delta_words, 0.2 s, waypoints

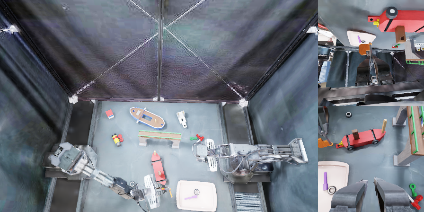R 213 1048 219, -57 82 2, 2 0 100, 9. L 58 1118 78, 75 64 16, -26 6 96, 7. Camera 1251, 1 90 44, 100 -1 0

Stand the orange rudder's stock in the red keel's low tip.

R right 1 tipaway 0 L left 9 down 28 near 6 tipaway 2 cw 3 tipleft 2 close 7
